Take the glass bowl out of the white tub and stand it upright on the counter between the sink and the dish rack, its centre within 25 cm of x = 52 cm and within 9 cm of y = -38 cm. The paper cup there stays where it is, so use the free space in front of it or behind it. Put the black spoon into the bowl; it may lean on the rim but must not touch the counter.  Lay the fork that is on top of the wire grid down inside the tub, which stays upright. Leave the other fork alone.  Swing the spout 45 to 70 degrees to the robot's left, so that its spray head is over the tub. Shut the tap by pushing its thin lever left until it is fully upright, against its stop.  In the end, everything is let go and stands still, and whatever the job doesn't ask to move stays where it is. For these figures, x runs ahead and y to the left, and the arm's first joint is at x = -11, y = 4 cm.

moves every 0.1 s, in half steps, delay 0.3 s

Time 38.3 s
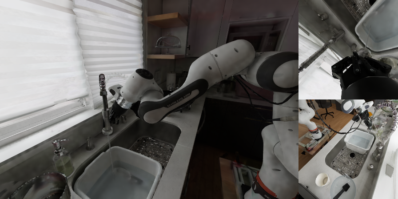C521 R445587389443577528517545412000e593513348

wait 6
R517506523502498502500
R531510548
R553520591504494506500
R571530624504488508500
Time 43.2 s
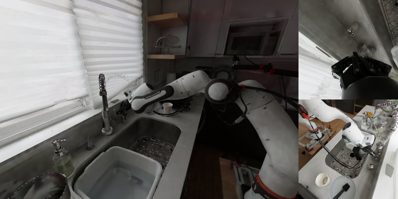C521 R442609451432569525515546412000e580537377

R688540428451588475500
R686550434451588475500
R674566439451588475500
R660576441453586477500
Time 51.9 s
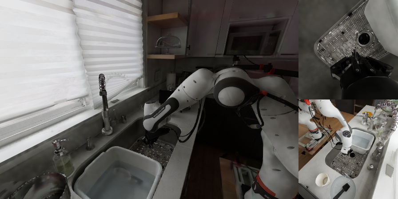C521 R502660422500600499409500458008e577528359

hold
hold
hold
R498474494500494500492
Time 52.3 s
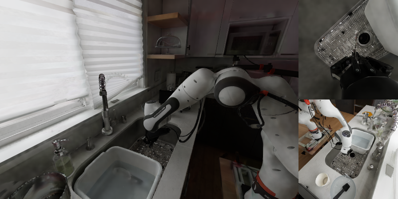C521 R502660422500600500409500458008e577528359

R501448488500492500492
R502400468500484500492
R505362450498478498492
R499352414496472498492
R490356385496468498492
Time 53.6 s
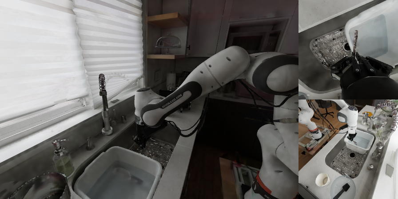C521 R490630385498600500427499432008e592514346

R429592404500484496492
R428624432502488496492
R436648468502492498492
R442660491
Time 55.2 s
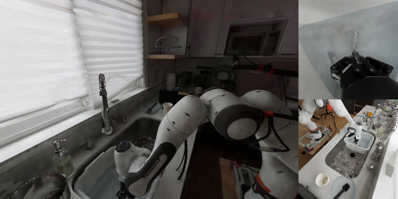C521 R472685355501600503439503420008e561544339

R484516495492502500492
R486516495492502500492
R490516497494500500492
R494514500
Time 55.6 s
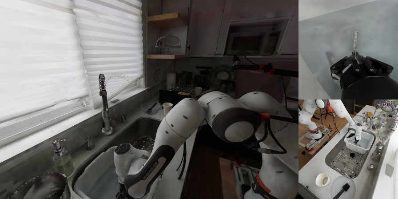C521 R471687355500600503439502421008e560546339

R498508500
hold
hold
R504496498
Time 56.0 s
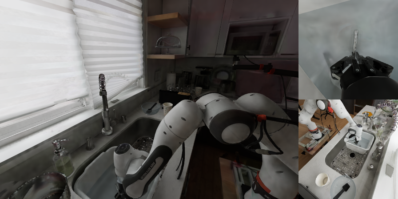C521 R469689355499600500439500421008e559548340

R504496498
R504496500
R504496500
R504496500
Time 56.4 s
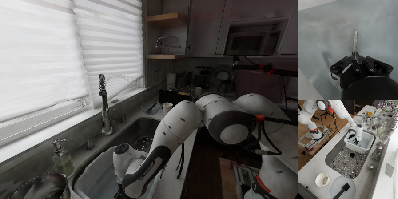C521 R469689355500600500439500421008e558549340

R504496500
R504496500
R504496500
R504494500500500500540
R504492500500500500540
R504492500500500500540
R504492500500500500532
R506492500500500500523
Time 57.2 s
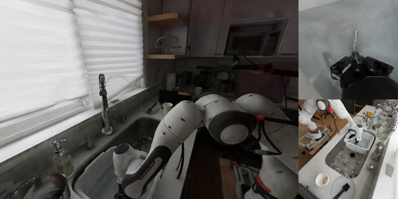C521 R469689355500600500439500421018e558549340

R506494500500500500515
R508472500500500498506
R508452498
R512404499
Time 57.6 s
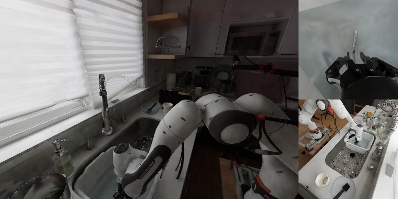C521 R468688355499600500439499421050e559548340

R516364497
R526332495
R536318492
R551316487
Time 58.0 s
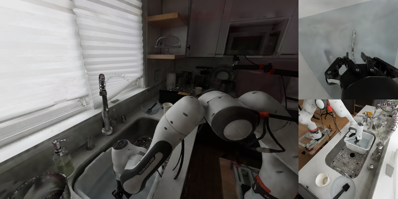C521 R468679354500600499439499421050e563542340

R561320483
R569332484506500500500
R571342484508502500500
R565374488508504498500
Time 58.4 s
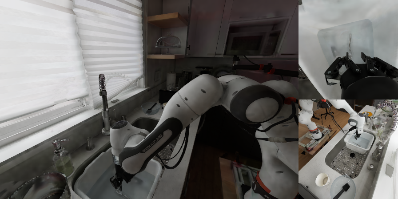C521 R470651352500600497440497420050e574528339

R555402491508504498500
R538444500508504500500
R522478507510506501500
R511500513510506501500
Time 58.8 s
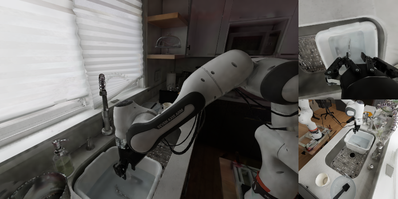C521 R477630348500600496441497419050e586517338

R505508512510506499500
R501508512508504500500
R497506512508504500500
R495504510508504500500
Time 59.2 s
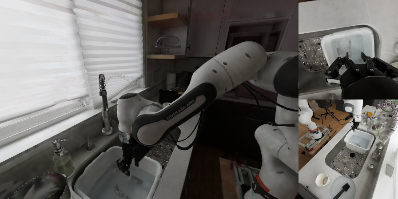C521 R481625347500600496441497419050e592513338

R494502506506504502500
R494502504
R494502502
R496502502
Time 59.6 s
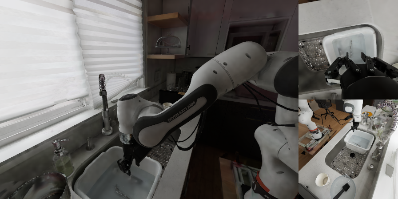C521 R482625348501600499440500420050e592513338

R498502502
hold
hold
hold
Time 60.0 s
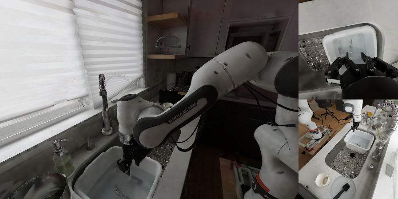C521 R481625349500600500439500421050e592513338

hold
hold
hold
hold
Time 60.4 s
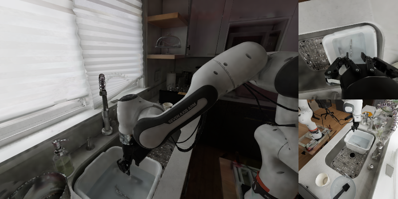C521 R481625349500600500439500421050e592513338

hold
hold
hold
hold
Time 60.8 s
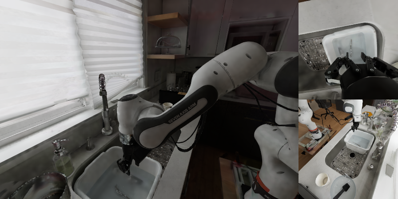C521 R481625349500600500439500421050e592513338

hold
hold
hold
hold
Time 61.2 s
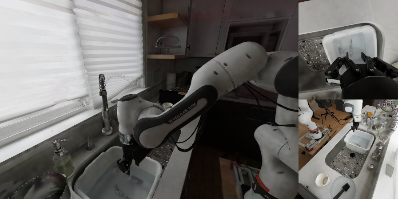C521 R481625349500600500439500421050e592513338

done
